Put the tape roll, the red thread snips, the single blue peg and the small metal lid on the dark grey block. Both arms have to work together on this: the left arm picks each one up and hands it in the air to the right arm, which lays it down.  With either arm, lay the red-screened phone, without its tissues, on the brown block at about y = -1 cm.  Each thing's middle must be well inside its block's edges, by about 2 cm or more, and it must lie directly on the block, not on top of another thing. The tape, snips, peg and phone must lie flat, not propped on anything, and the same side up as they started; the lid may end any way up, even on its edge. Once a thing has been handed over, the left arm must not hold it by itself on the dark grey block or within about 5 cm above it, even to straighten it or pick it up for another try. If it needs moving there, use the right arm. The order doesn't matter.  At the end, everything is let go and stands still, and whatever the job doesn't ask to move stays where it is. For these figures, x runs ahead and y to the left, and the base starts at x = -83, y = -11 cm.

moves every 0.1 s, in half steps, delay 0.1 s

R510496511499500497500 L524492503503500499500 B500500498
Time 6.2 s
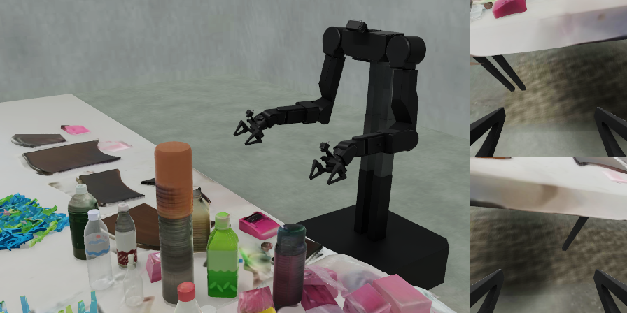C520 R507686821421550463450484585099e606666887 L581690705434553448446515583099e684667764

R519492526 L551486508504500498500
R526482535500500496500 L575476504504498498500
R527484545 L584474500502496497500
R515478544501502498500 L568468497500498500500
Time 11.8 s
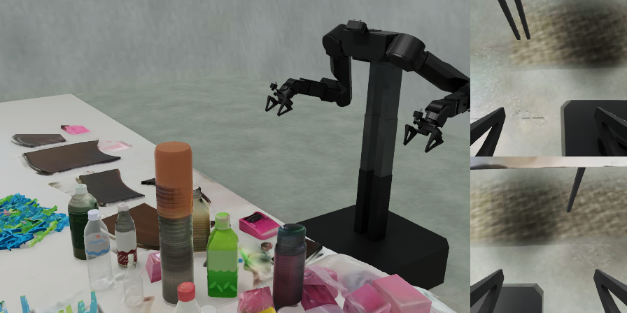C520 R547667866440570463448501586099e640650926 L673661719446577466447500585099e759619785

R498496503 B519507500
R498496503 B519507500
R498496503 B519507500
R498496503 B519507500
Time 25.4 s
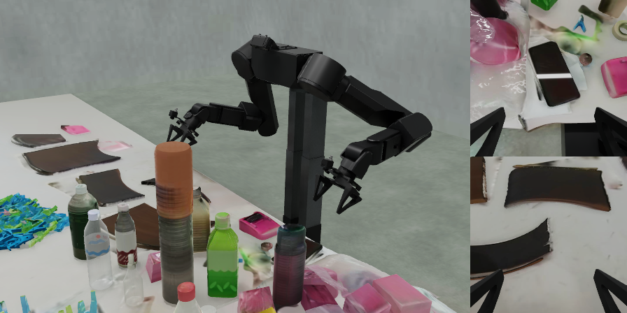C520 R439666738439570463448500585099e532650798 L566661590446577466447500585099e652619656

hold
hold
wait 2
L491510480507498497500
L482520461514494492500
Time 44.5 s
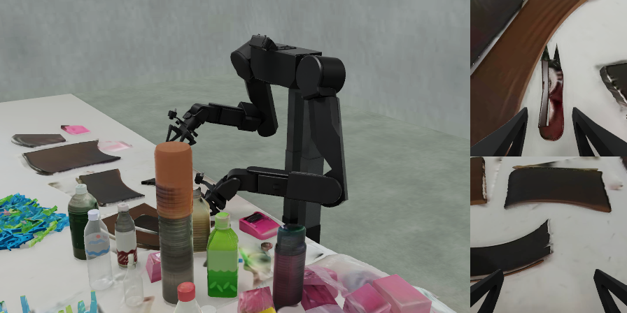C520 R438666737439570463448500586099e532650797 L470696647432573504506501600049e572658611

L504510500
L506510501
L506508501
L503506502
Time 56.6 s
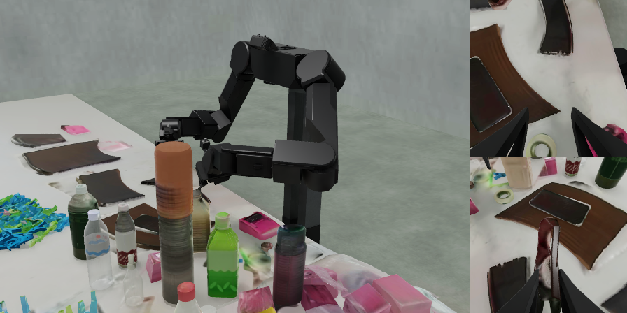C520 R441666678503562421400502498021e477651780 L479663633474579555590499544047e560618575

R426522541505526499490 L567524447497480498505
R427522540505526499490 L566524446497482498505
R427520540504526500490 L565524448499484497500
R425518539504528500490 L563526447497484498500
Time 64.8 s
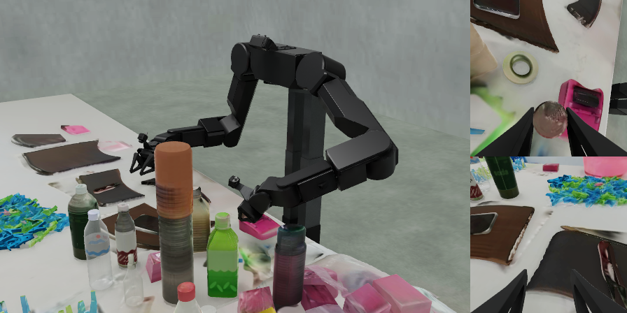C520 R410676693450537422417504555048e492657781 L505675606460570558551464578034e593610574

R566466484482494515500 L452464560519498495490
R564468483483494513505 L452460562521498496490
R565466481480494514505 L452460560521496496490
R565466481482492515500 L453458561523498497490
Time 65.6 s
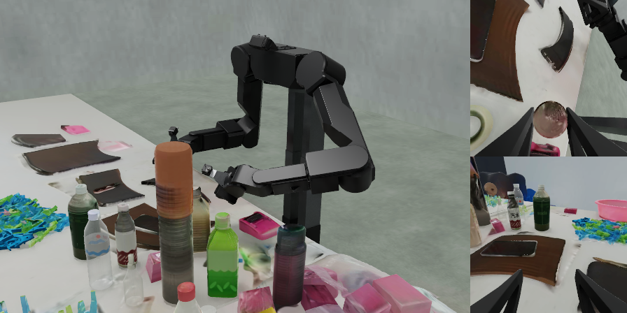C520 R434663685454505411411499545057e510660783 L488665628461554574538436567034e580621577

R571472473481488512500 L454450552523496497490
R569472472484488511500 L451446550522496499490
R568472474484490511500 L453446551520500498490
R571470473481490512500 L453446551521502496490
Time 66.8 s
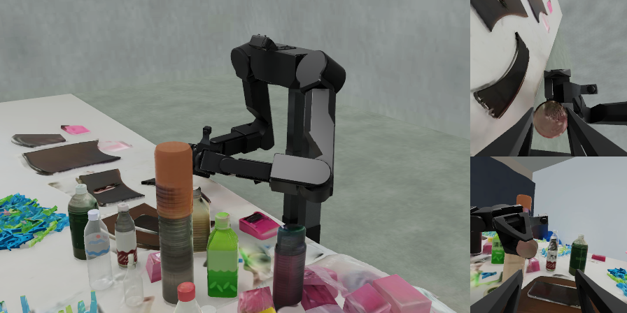C520 R465650671473468409406490531057e523663777 L467648655466528590525411538034e557635585

R507490485497498505500 L483478504508496502490
R504490486 L483480504506496501490
R499490486496498502500 L483482504506496501490
R499488486 L485480502505498503490
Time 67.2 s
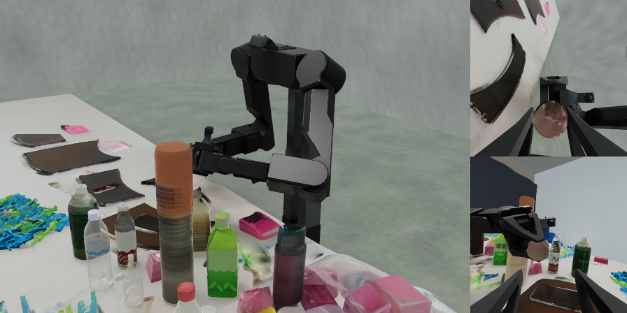C520 R466649669475466409405489530057e523663775 L465647657465525590523409534034e556636587

R499492486498498503500 L485480502506498501490
R501494491 L487482499
R499496494 L490484494
L492484490
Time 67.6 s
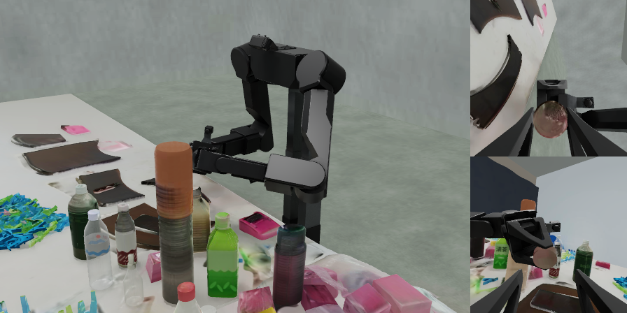C520 R467648667476465410405488530057e522664774 L464646659465523591522408532034e554637588

L492484490
L492484490
L492486490
L494488491
L496494495
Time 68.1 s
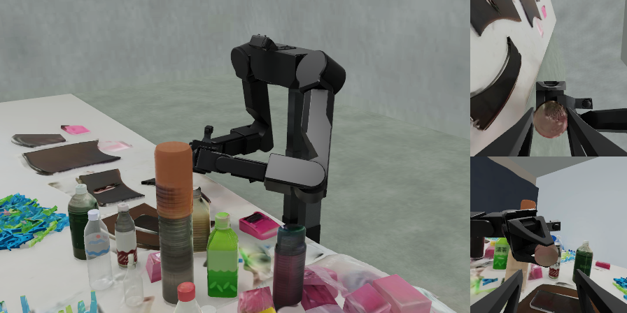C520 R466647667476464410405488530057e522664773 L463645658464522591523408532034e554637588

L498494496
L498496496
L498494496
L498494496
L498494496
L498494496
L498494496
L498496496
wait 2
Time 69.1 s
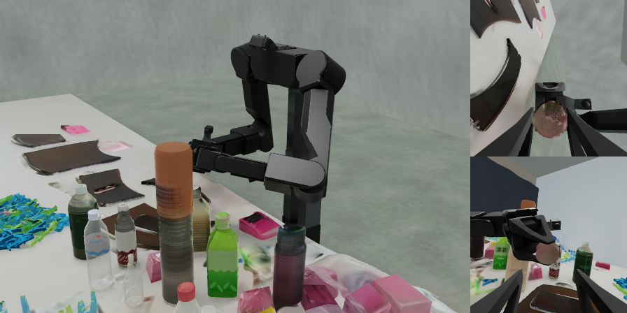C520 R466647666476464410405488530057e521664773 L463644658464522591523408532034e554636588

hold
R498494485
R494488471
R496484469
R496490476
R497496482
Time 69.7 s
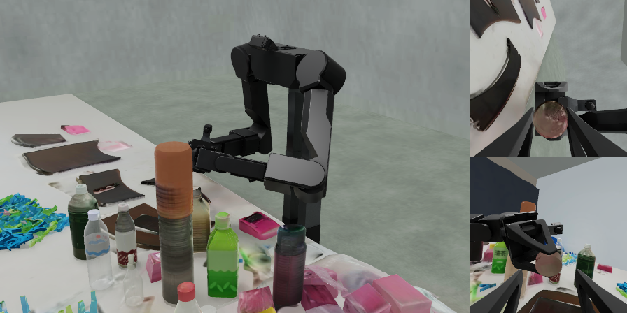C520 R466645662477464410405488529057e520666769 L463644658464522591523408532034e554636588

R496496483
R497494486
R497498489
R497498489
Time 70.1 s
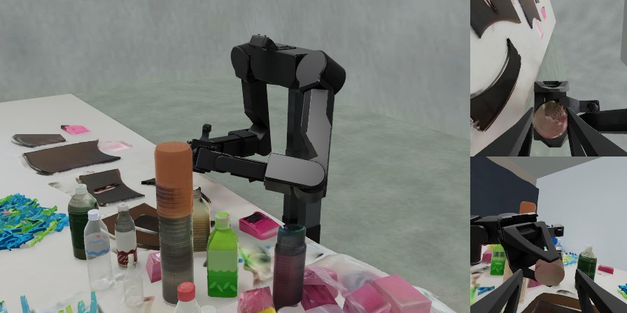C520 R465643659477464410405488529057e519667766 L463644657464522591523408532034e554636588

R496498488
R498498492
R498500496
R499502497
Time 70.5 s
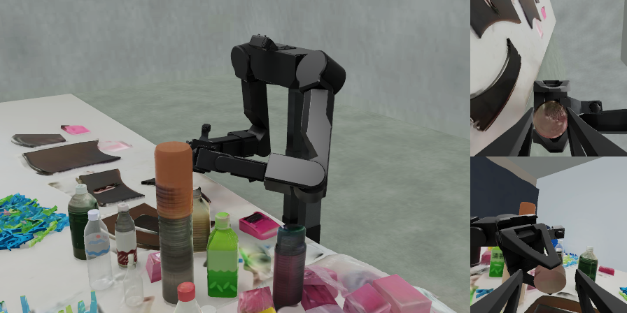C520 R465643657477464410405488529057e518667764 L463644657464522591523408532034e554636588

hold
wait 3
R496504495
R495504490
R496504491
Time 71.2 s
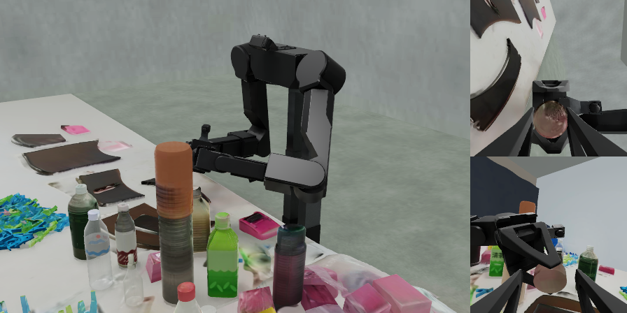C520 R464643656477464410405488529057e518667764 L463644657464522591523408532034e554636588

R499502497498500499492
R500502500500500500492
R500502500500500500485
R500500500500500500485
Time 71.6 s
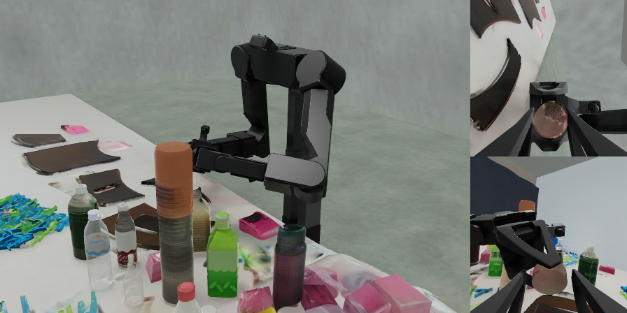C520 R464644655477464410405488529047e517667762 L463644657464522591523408532034e554636588

R500500500500500500485
R502498501500500500485
R502498501500500500485
R502498501498500499492
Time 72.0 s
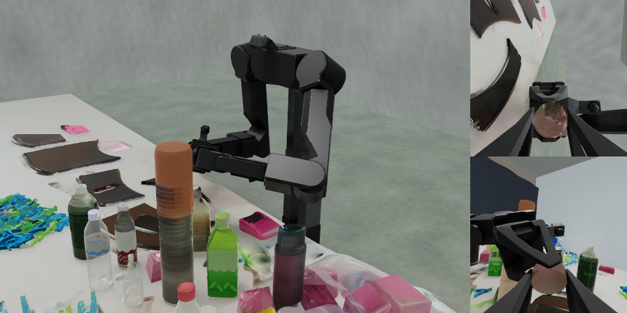C520 R464644655476464410405488530034e517667762 L463644657464522591523408532034e554636588

R502498501498500499492
R502498501500500500492
hold
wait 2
L500500500500500500521
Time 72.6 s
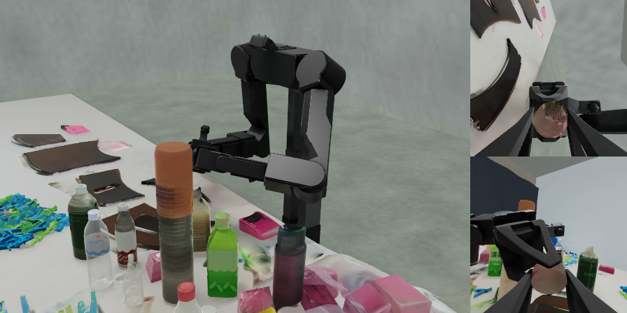C520 R464644655476464410405488530034e517667762 L463644657464522591523408532034e554636588

L500500500500500500521
L500500500500500500515
hold
hold
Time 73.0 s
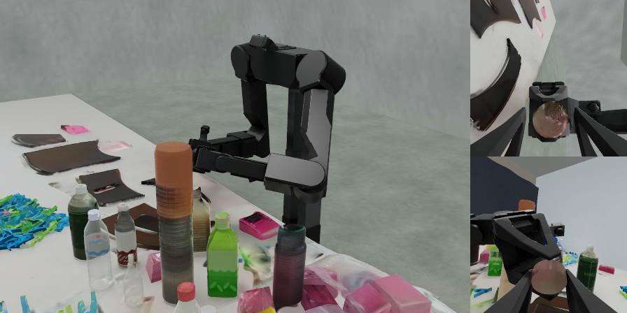C520 R464644655476464410405488530034e518667763 L463644657464522591523408532053e554636587

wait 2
R504508521 L507496485
R510516541503498502490 L513492468
R495528551517494506490 L518494455493494500500
R476528554530490512490 L521498443486490501500
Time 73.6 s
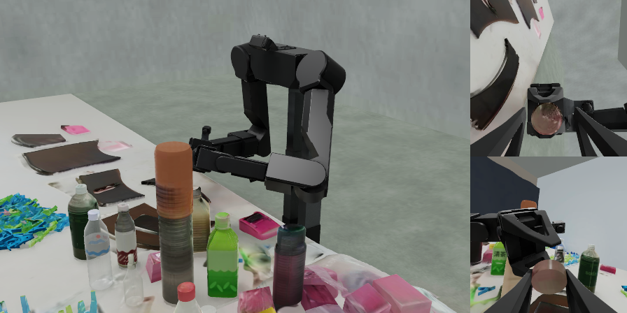C520 R466646657479466408404487527034e517666766 L464643655463521591523408531053e556635586

R446520554532490517490 L527502448480490502500
R432510550529488518490 L531506458477488503500e550484484
R440506536519494514490 L527504475485494502500e539492491
R440514536519496512490 L530510478487494502500
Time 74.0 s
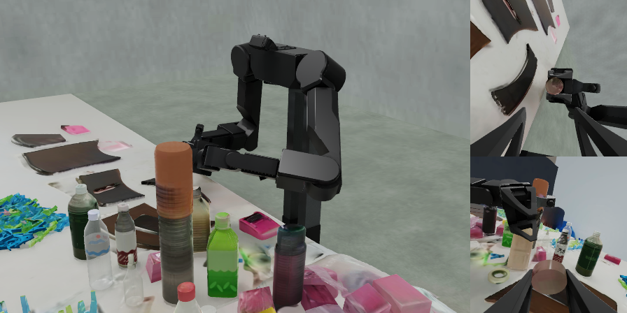C520 R459650666490484402404475514034e505661778 L467643644456532584521413544053e563631582

R438528537525492508490 L531524472484492499500
R430526541526496511490 L534522472485492498500
R423518542525496513490 L533524469482492498500
R430524541526492511490 L535524470481492500500
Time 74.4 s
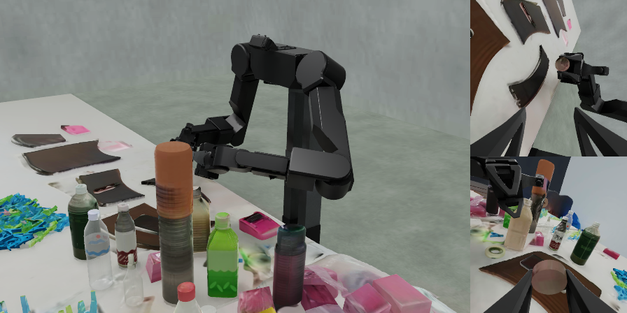C520 R451654671497498400405468504034e493656783 L471646638450540577518418554053e570628580

R427524539524496510490 L535524470484492499500
R427522539524496510490 L535526470484492499500
R433528541527492510490 L536524468484490499500
R431526540526494511490 L535524470485492498500
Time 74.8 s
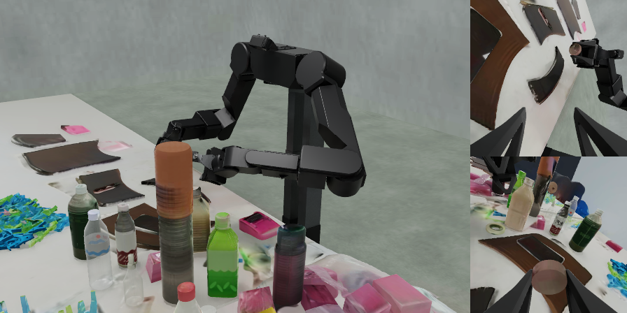C520 R440659678503513401408462492034e481649787 L475651631445548568514425565053e577624578

R428522540524496510490 L536526468482492498500
R434528542528492508490 L534526467481490500500
R432526543527494510490 L538526469485492498500
R426520544524496510490 L538528469485492498500e543488503
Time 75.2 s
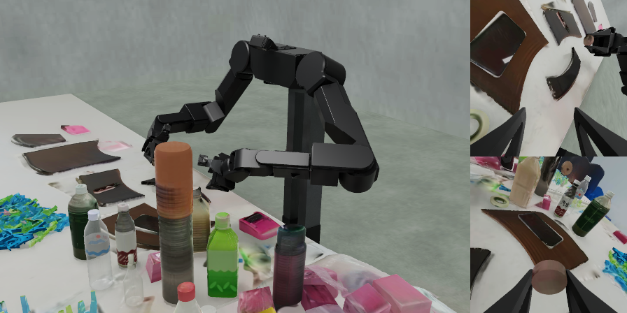C520 R429663684508530405411458479034e470641788 L481655623440556557509434574053e585620577

R431526544527492510490 L535528465482490498500e542488505
R432524543525494508490 L537524471487492499500
R428518545525496508490 L537524466484492499500
R430526549529494511490 L536528461482490498500
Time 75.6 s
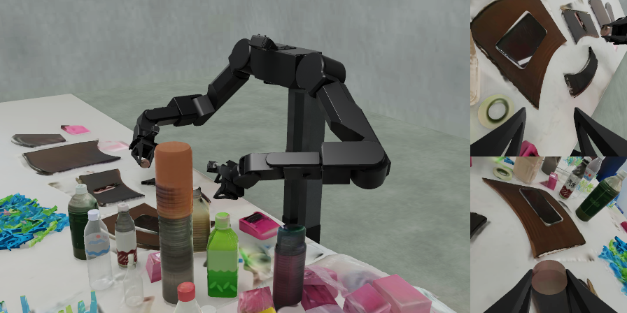C520 R417668690512546412416457466034e459632787 L486660615435561546503442582053e592618577

R434520542525496508490 L537526471486492496500
R433516544525496508490 L535526470483492497500
R430522549529494511490 L536528464479490499500
R438516544524496507490 L536526473485492498500
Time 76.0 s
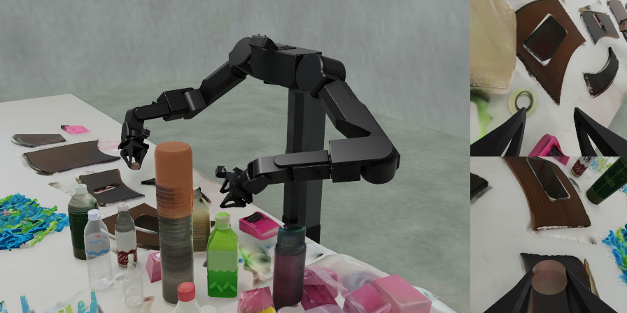C520 R407672695514561422422458453034e450624783 L491665607432565533497453588053e597614577

R437516546525496508490 L537528471485492498500
R434524551531494510490 L537528462479490499500
R445514539522498506490 L536526473486492496500
R445510536523496509490 L537526471486492496500
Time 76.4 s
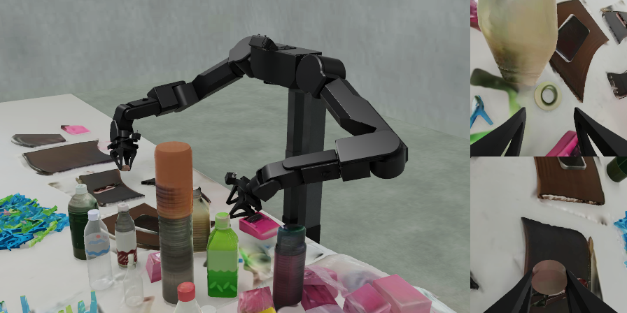C520 R396676702514575435428462441034e442615778 L496670599430568519490464593053e601610577

R443520543531492510490 L537530462479490499500
R439518538536492510490 L550540453477486495500
R443512528535490512490 L550542453477486495500e525494508
R454516526535490512490 L543540461479488496500e522504511
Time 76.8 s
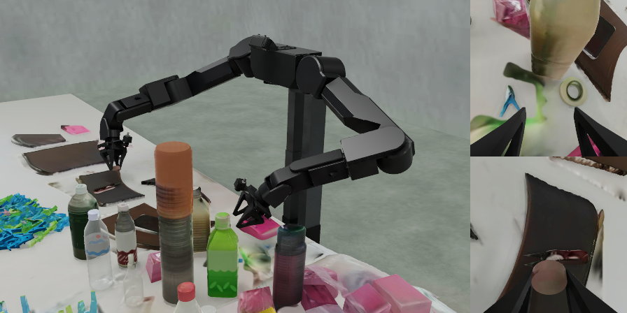C520 R386680709512588454436471429034e435608770 L502674591428569503482478596053e605608578

R459518529535490512490 L538538460479484496500
R468516525533490511490 L526534469478486498500
R471512520533490511490 L518534483479488499500
R480510514530490509490 L506542499487492499500
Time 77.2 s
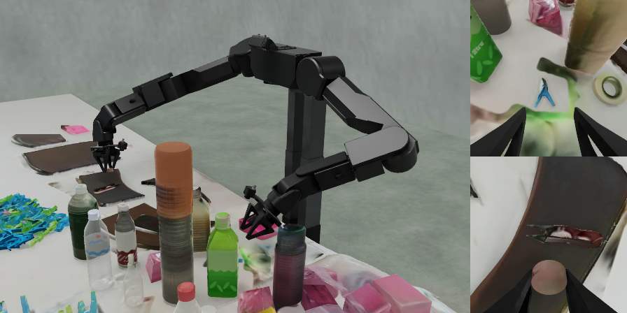C520 R379683714506597478445485418034e431603759 L507679580428567481471496596053e607609579

R489508507524494507490 L498550518498496496500
R491506506519496507490 L497548517
R493502507511496505490 L499530509501500498500
R491500506507498504490 L498522503
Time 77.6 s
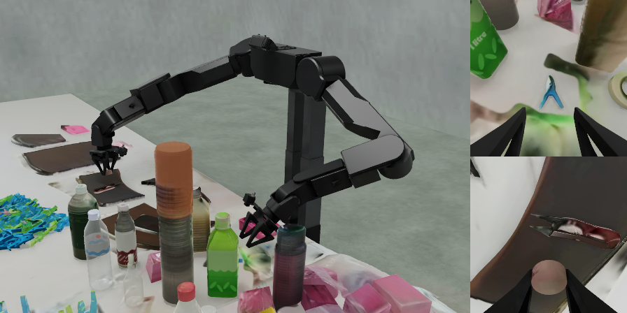C520 R377686714503600493451496413034e430602753 L507685580430567475467500594053e606615581

R490502508507500504490 L496522507
R495504504505500503490 L494524510
R496504502505500503490 L494524510
R495506504506500501490 L495522509
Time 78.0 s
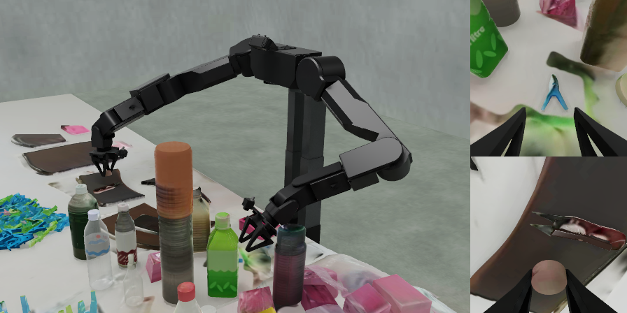C520 R377687715501600497452498412034e429603751 L506688579430566475467501594053e605617582

R497508505 L495522509
R497504505 L497518512
R496500507 L499512513
R495500509 L499508513
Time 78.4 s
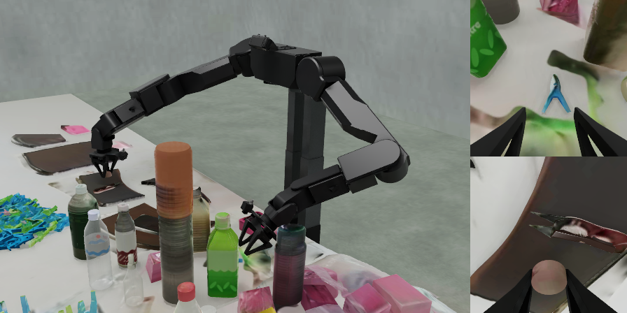C520 R377688715500600499453499412034e429603749 L505690578430567474466501594053e604618582

R495500509 L499508513
R496500507 L499508513
R497500505 L499508513
R498498503 L499508513
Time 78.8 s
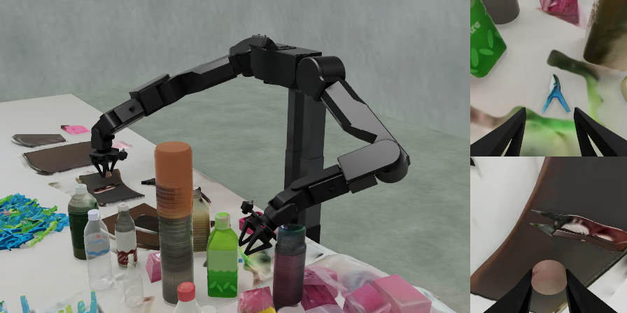C520 R376688715500600499452500412034e429603749 L505690578430567475467501594053e604619582

R498498503 L501506510
R498498503 L501504506
hold
R498498503
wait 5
R499510502 L496512500
R498520503 L489520498500498500500
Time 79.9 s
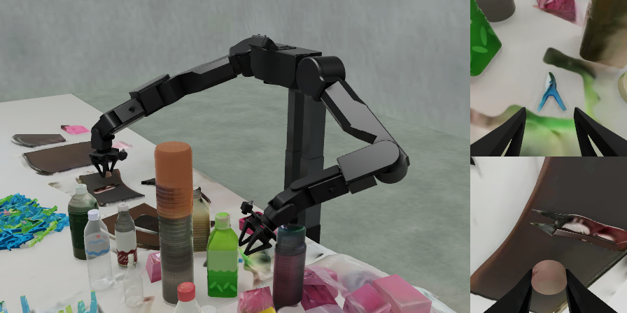C520 R376688715500600499452500412034e429603749 L505691580430567475468501595053e603620582

R502524501 L488520497
R504524498 L490514494
R508526498 L493510489
R511528502 L494512491
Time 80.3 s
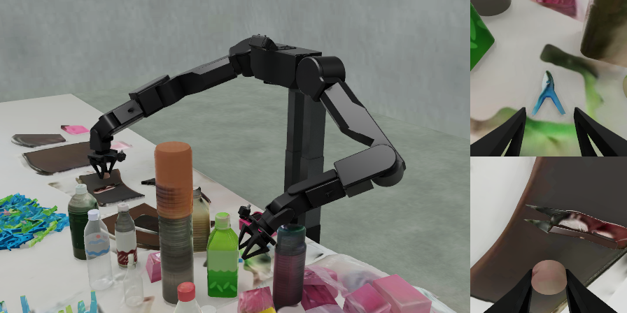C520 R375689715499600499452499412034e429604747 L504695580430567475467500594053e602623584

R508526502 L491510495
R507524500 L493510496
R507522500 L493508493
R509518501 L494504494
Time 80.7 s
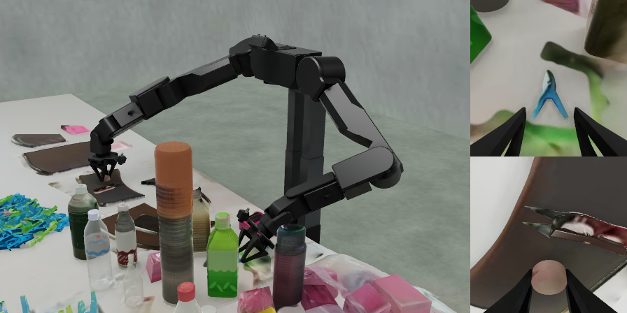C520 R375692715499600499452499412034e430605746 L503697580430567475467500594053e601624584

R509516501 L496502495
R507512500 L498502496
R508512498 L498502496
R508512498
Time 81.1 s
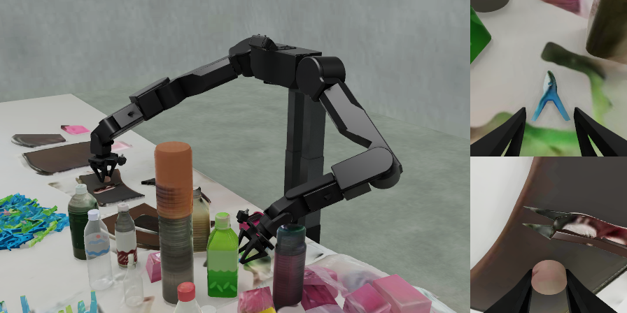C520 R375693715499600499452499412034e430606745 L502697579430567475467500594053e600625584

R508512498
R508512498
R510510499
R510510499
R509510496
R508510498
R508510498
R508510498
R509510496
R508510498
R509510496501498498527 L502502501498498499492
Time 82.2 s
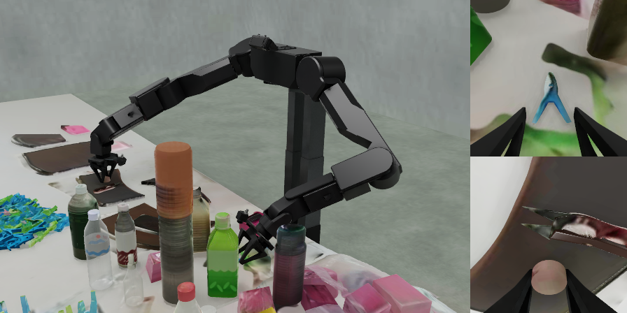C520 R375693715499600499452499412034e430606745 L502697579430567475467500594053e600625584

R509510496501498498527 L502500501500498500492
R509510496500498500519 L501500503500500500485
R509510496 L504500498500500500485
R511510497 L504500498501498498485
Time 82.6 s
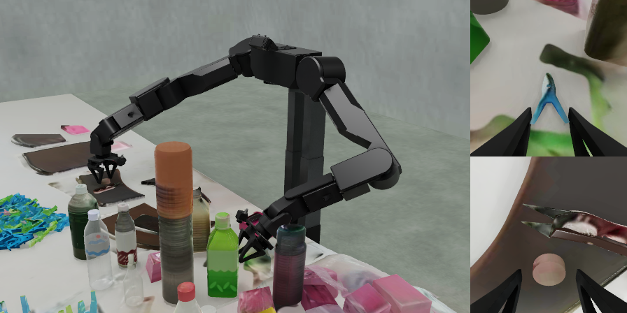C520 R374693716498600500452499412059e430606745 L501697579429566475467501594040e600625584

R509510496 L505500496501498498485
R509510496 L505500496500498500492
R509510496 L504500498500500500492
R511484497498500496500 L504476498501500498492
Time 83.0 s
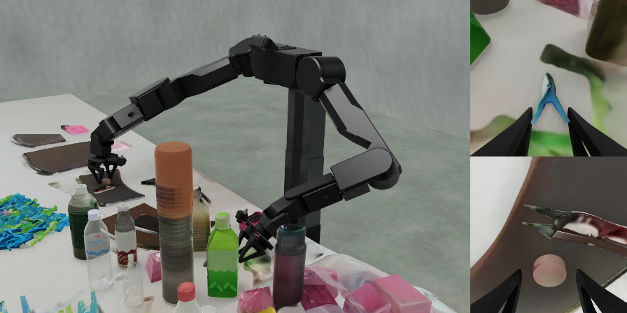C520 R374693716498600500452499412059e430606746 L501697579430566475467501594038e600625584

R512458496496500495500 L505454496
R527444475483496490500 L501432524497510498490
R542440458473494483500 L497418547489522498490
R556454448473492483500 L490430566489528498490
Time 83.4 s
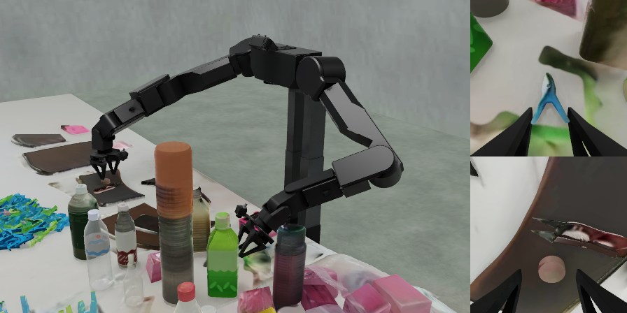C520 R379687714506600495452498412059e429603750 L502692581432569475469503595038e600623583

R560466445474492484500 L486450576492526498490
R560472445476492485500 L488456573494524499490
R560474452476494485492 L482458571494524501490
R566480458477496484492 L479460569493524500490
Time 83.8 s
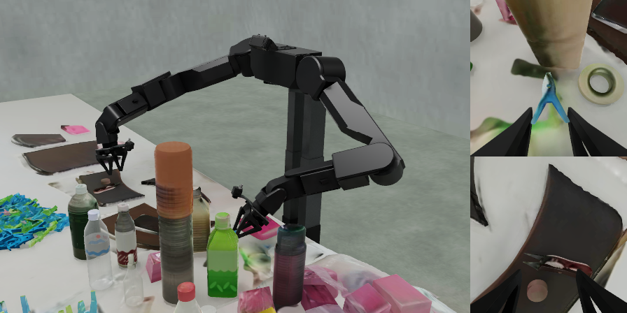C520 R390680703517597480455489412058e430601756 L500685594431570482485511598038e599621581

R567480464477496484495 L476464570494522499490
R542486477485496491500 L480472551499514502490e491514504
R541486476485496491492 L474472554501516503490
R552482469481498486492 L469472554496520500490
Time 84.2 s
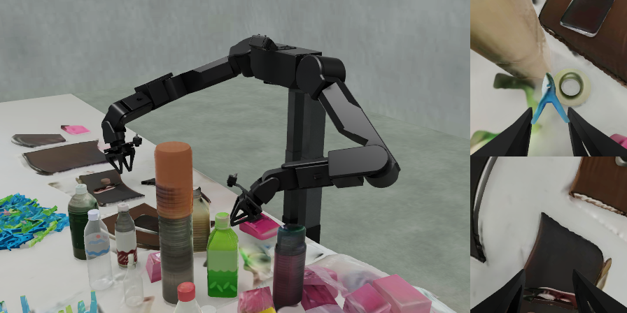C520 R400677696526591468455483412049e431604761 L497681604431571487498516599038e596623581

R565480463480496483500 L458464564496522502490
R544488478487496490500 L471470548500514504490
R541486476485498491492 L473476547498516503490
R553482467481498486492 L470476549493520500490
